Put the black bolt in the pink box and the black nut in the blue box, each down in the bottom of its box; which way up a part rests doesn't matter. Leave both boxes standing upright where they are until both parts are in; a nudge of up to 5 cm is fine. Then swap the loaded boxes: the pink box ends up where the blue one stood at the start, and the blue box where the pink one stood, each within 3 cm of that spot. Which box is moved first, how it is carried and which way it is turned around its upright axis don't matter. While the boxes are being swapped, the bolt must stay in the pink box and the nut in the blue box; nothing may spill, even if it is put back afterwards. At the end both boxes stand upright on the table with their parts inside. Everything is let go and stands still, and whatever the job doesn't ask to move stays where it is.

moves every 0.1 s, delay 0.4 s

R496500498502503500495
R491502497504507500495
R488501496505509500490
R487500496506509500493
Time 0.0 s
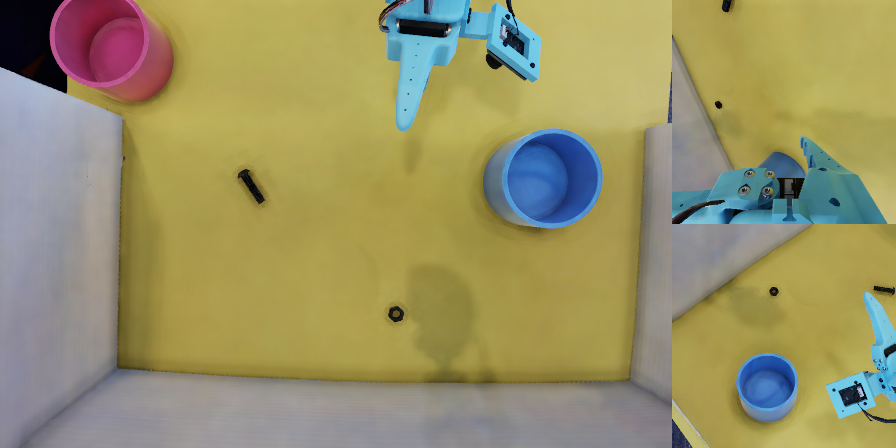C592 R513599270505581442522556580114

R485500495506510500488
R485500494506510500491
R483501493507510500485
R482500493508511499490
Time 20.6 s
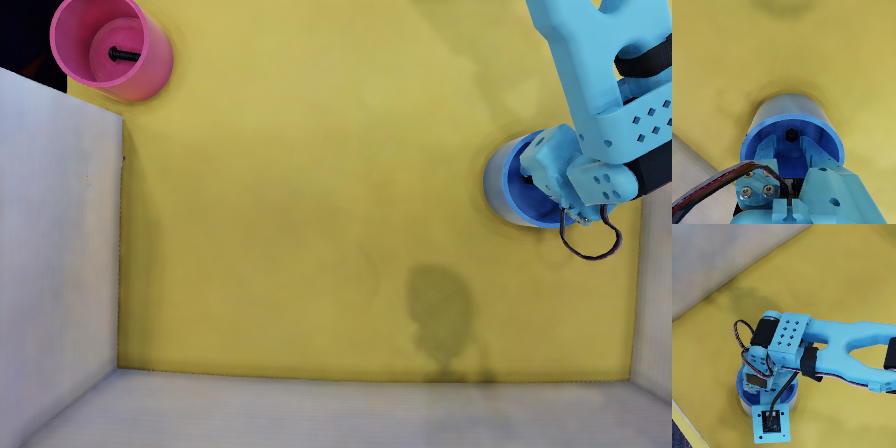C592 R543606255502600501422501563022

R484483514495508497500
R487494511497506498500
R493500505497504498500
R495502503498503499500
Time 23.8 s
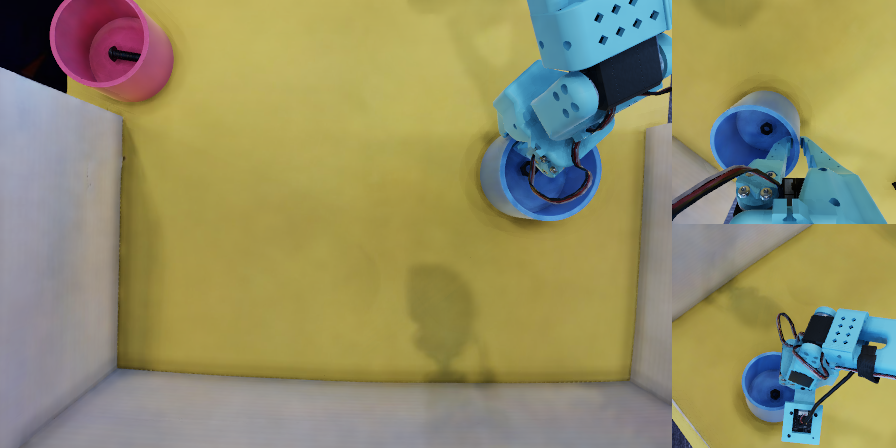C592 R536598262506600493432509572006

R501496498
R501496498
R501497498
R501498499
hold
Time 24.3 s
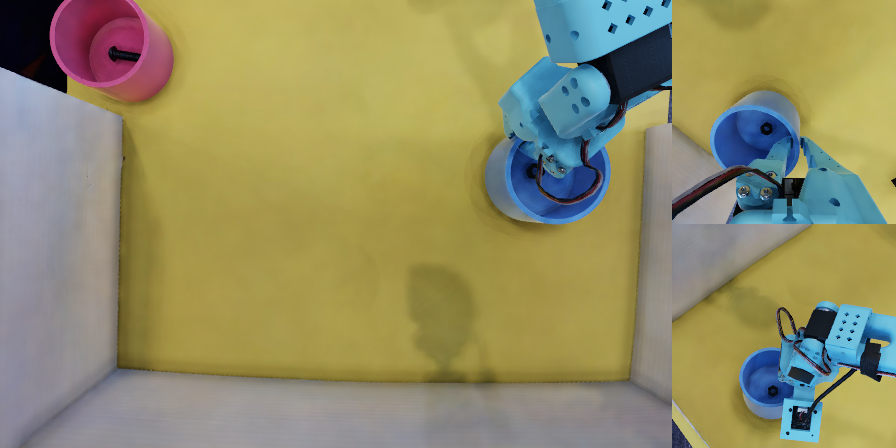C592 R536597261507599492432510572006

hold
hold
hold
R491501499500505500495
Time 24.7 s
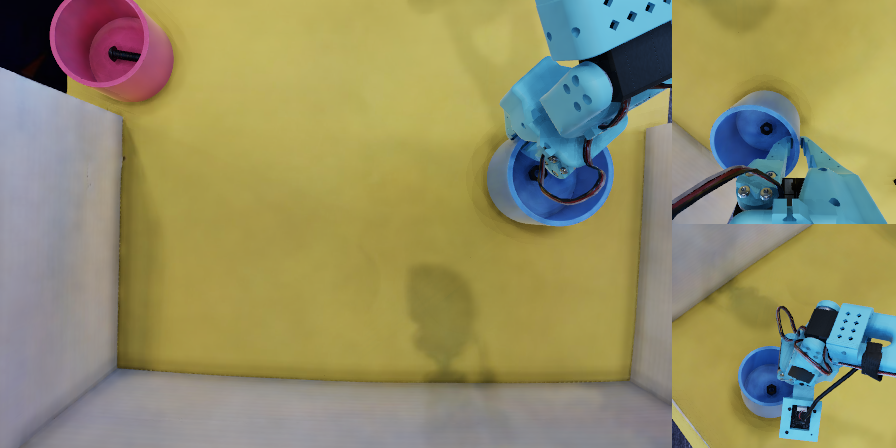C592 R536597261507599491432512572006

R481503498500510500495
R473503496500514501495
R470504496501514501495
R469503495500515501495
R469503496500516501495
R470502495499516501495
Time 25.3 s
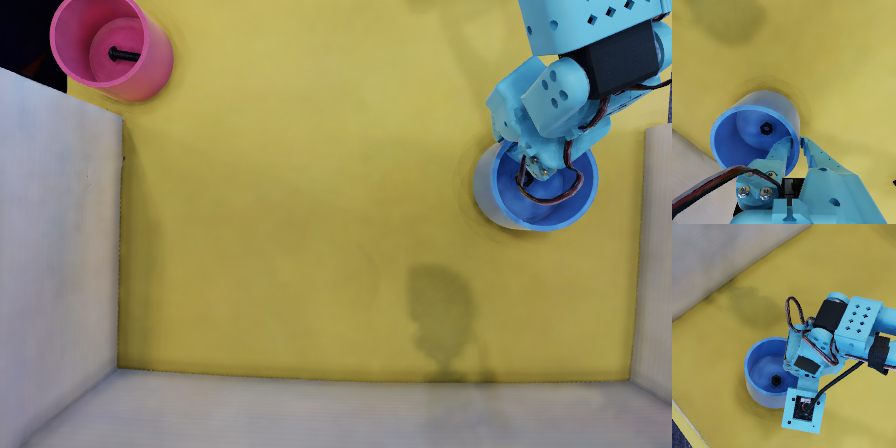C592 R532596260506599490439512578006

R470503494500516501495
R469503495500516501495
R468503496500516501495
R468503494500516501495
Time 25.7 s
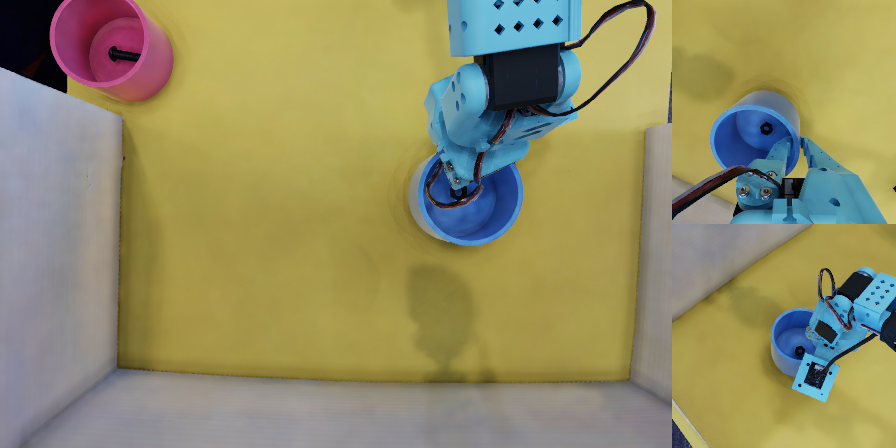C592 R517597257502599488462512592006

R467503493499516501495
R480502496499509501495
R483503497500507500495
R479505496501509500495
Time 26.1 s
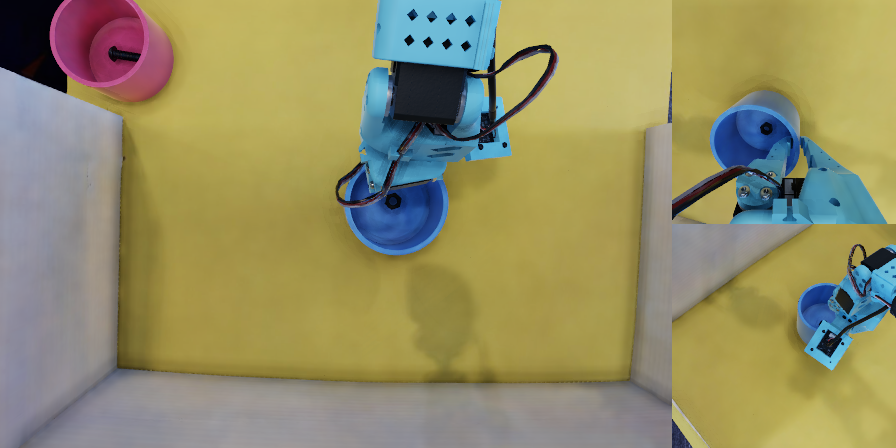C592 R504598255498599489486511598006

R478505497501509500495
R485504499500506500495
R489505499500504500495
R490506498500503500495
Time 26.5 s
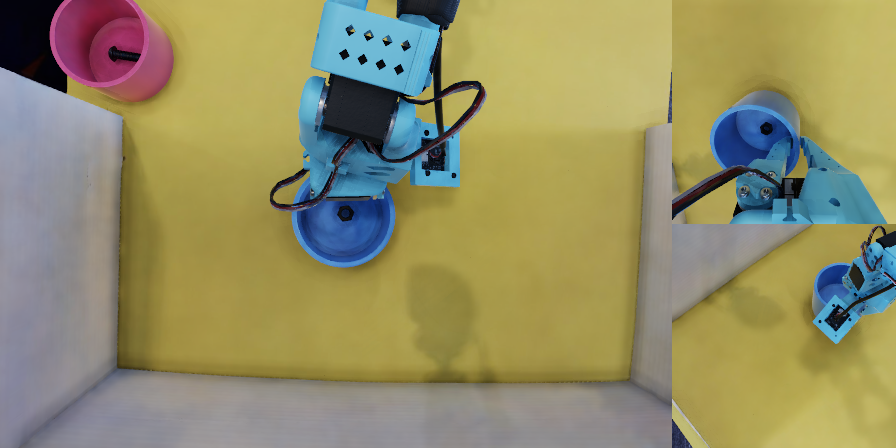C592 R496598253496599488500512599006

R490505498500503500495
R491504499500503500495
R492504499
R495506500500501500495
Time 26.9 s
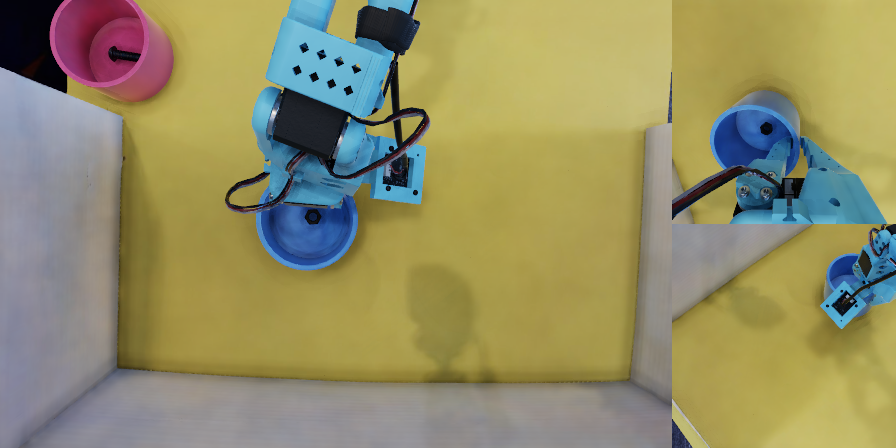C592 R491600253495599489508511599006

R496508501
R497507501501501500495
R498506502502501499514
R499504502502500499513
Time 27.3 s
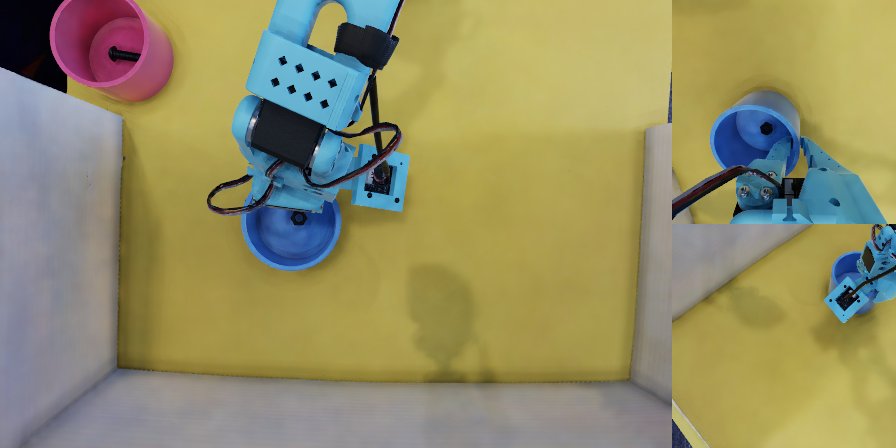C592 R489601253495599490511510599006

R499503502501500500510
R499503502
R499503502
R500503501
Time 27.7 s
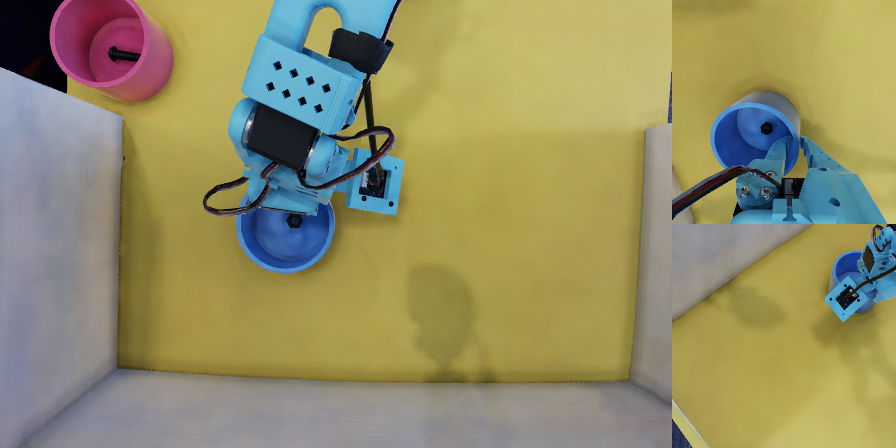C592 R488602252494599489512511599017

R500502501
hold
hold
hold
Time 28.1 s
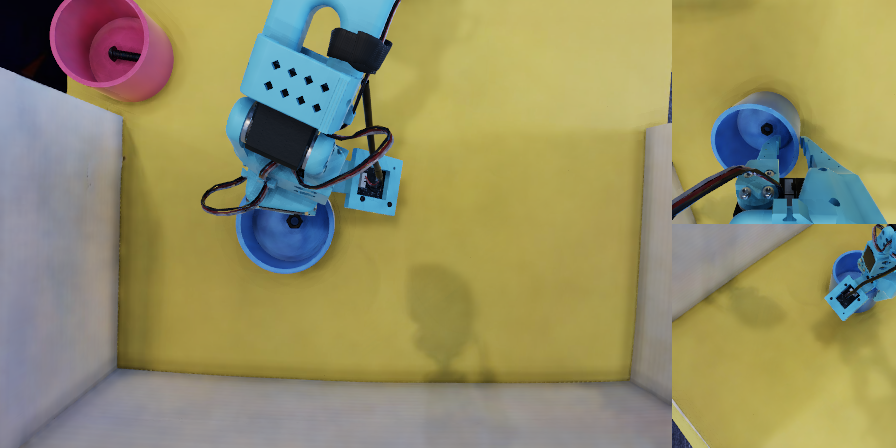C592 R487602252494599489512512599018

hold
R500492503
R500482504
R496475508500503501500
R491471509499506501500
R485480515499510501500
R481489521499513501500
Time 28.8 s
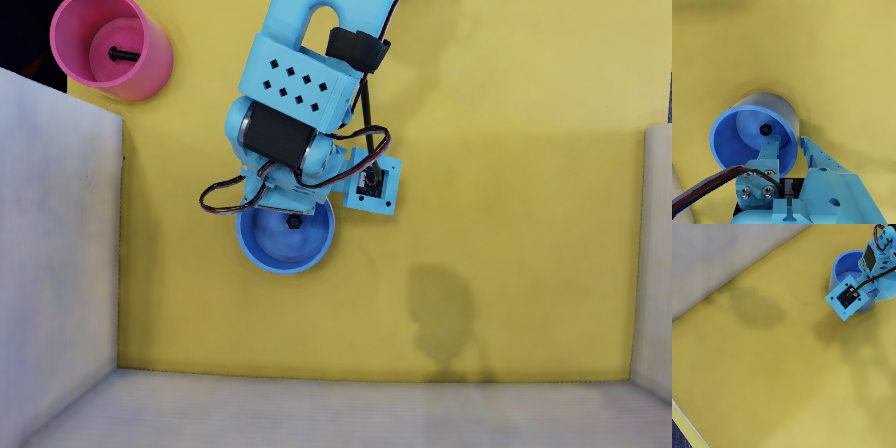C592 R488600254495600491513509599018

R480495524500515500500
R481499525501515500500
R482500524501514500500
R481500524501515500500
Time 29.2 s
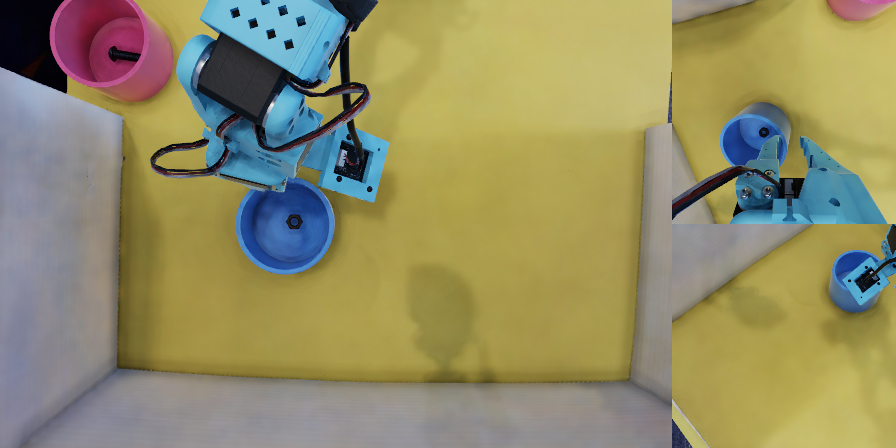C592 R481592259491599489527513595018

R481500523500515500500
R482500523500515500500
R482500523500514500500
R482500522500514500500
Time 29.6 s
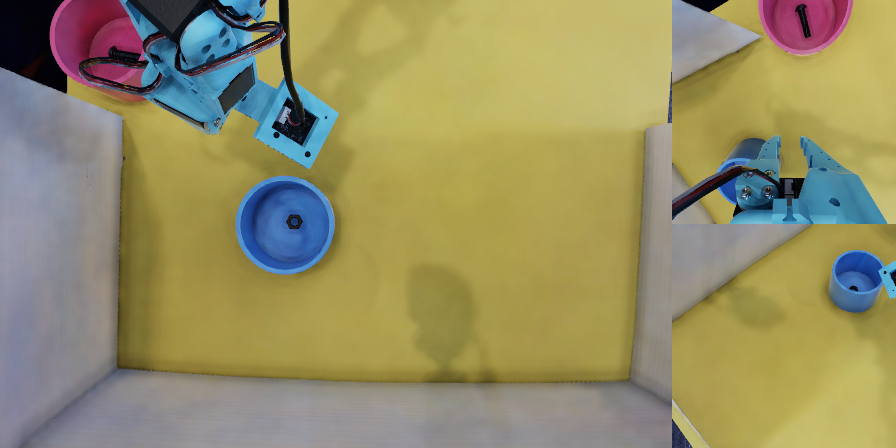C592 R472592269490599493549510587018

R488499512500508501500
R490499510500506500500
R489499511500507500500
R489500511500507500500
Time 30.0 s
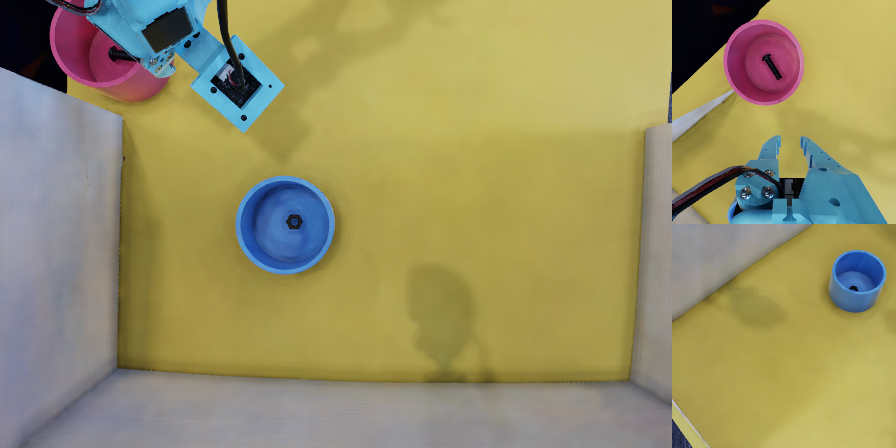C592 R465592279490599497567509573018

R492500509500506500500
R495499506500504500500
R495498505500503501500
R495499505500503501500
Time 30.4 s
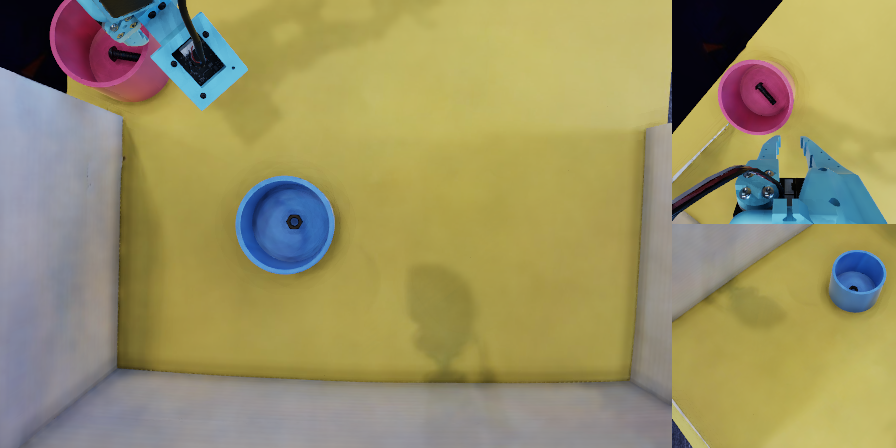C592 R460592283489599497574510566018

R495499505500503500500
R495499505500503500500
R495499505500503500500
R497499503
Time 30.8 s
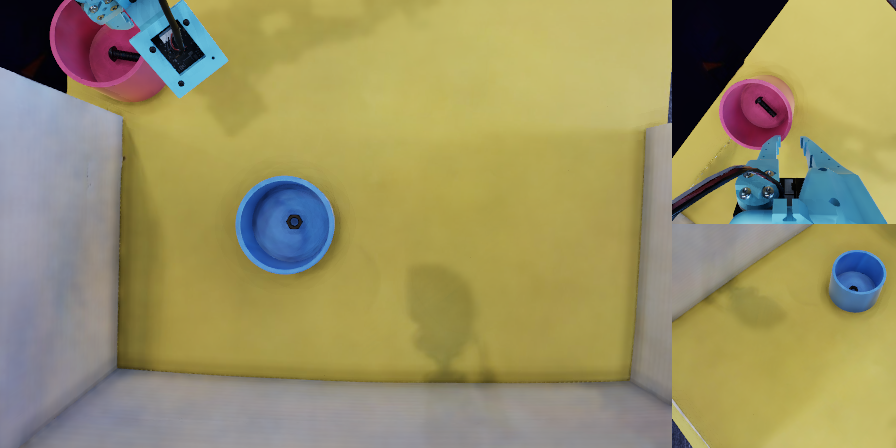C592 R458592286488599498578510562018

hold
hold
hold
hold
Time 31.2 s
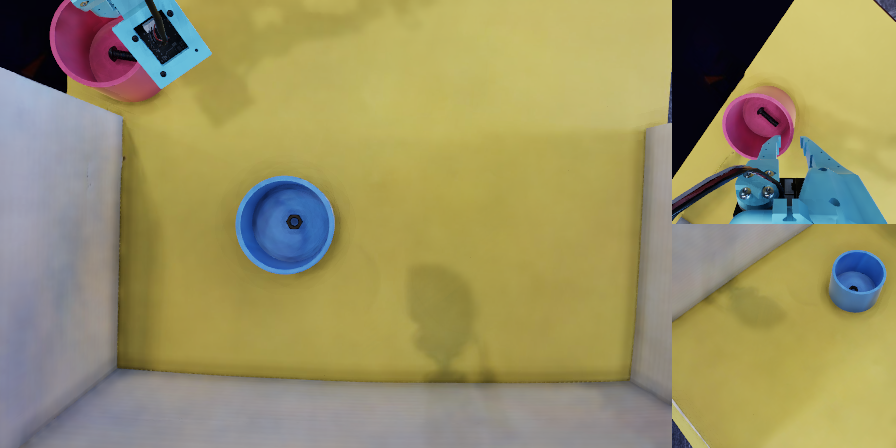C592 R456592288487599498580511559018

hold
hold
R500508499
R500516498499501500500
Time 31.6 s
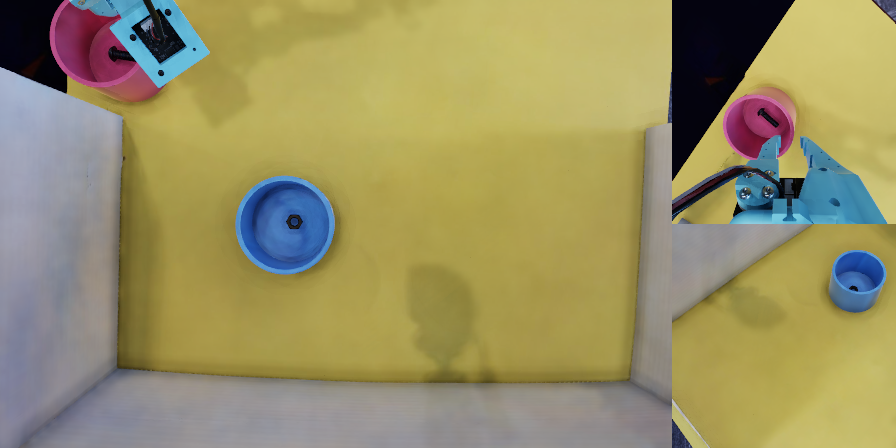C592 R456592288488599498580511559018

R500521497
R500522497
R500516497500499499500
R501510496
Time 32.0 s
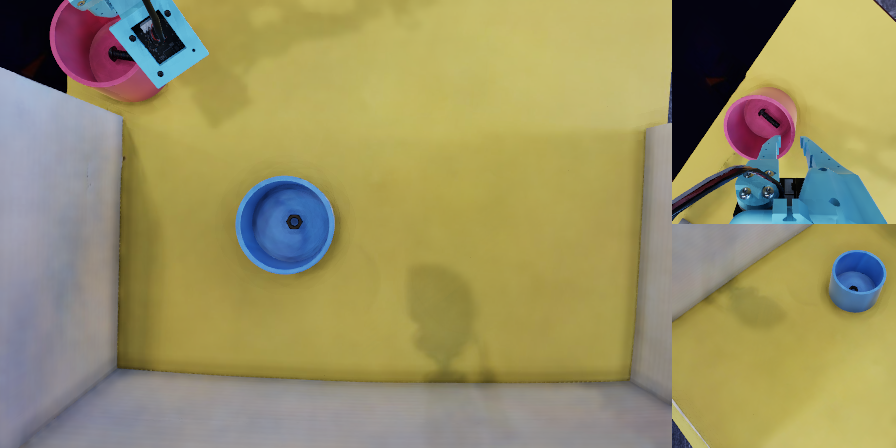C592 R455595288487599498580512559018

R501505497500499500482
R502503498500499500482
R501502498500500500492
R501502498500500500495
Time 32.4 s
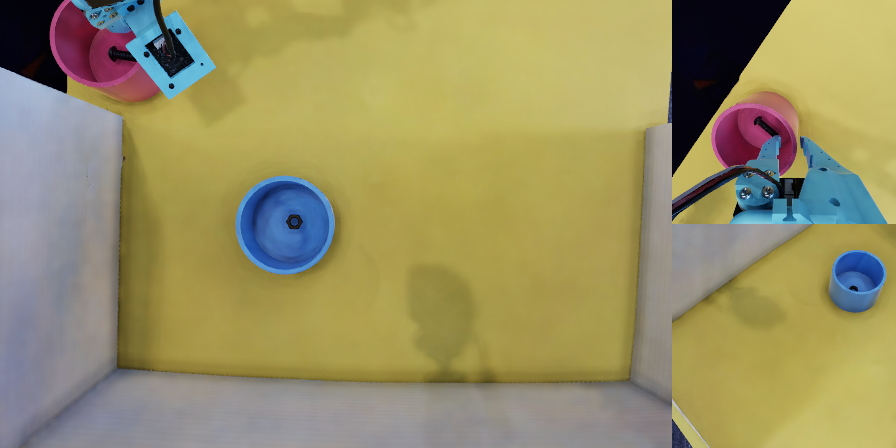C592 R454600287487599498580511559018

R502502499500500500495
R501502498500500500495
R500494499
R500486500
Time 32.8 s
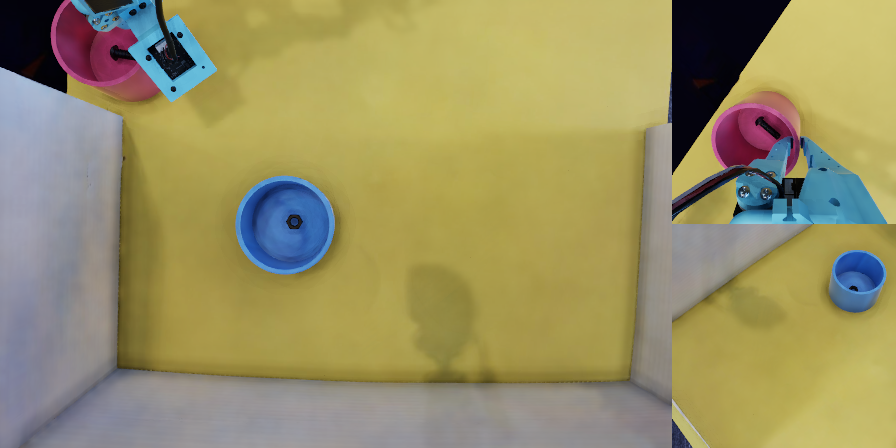C592 R454601287487599498580511559006

R500483500
R496480500499501503495
R496485500499501504495
R497491500499500503495
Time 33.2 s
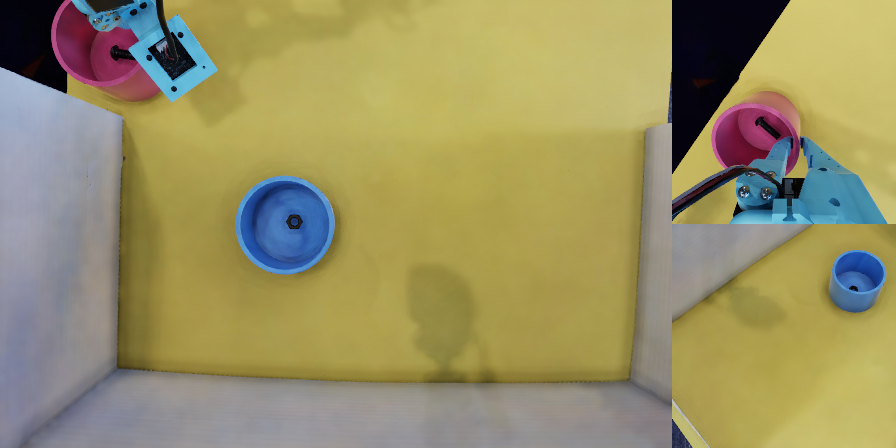C592 R456601287491600499580508560006

R498495500
R498495500
R498495500
R497495500
